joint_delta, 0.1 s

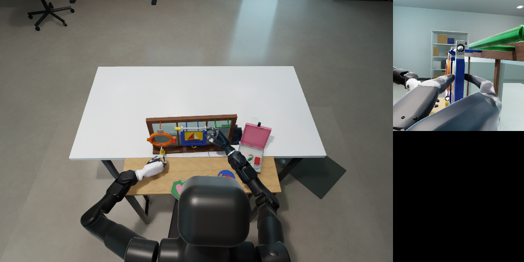R joints -47 -18 34 21 48 1 -2, 557 9 236, 7 95 30, 100 -8 4, 13, tips 1 94 166, 1 132 180, -12 97 120, -32 101 120, -51 103 118. L joints -30 54 -43 10 119 7 41, 497 245 71, 97 -5 -22, -5 -100 -2, 29, tips -13 109 156, -14 161 161, 5 116 106, 20 117 104, 41 119 104. Camera -81 41 1200, 56 1 -83, 3 -100 1

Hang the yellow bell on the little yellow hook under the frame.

R499504504507498499502487t500500500i500499500 L500500500500500500500507t500500500i500499500m500500500
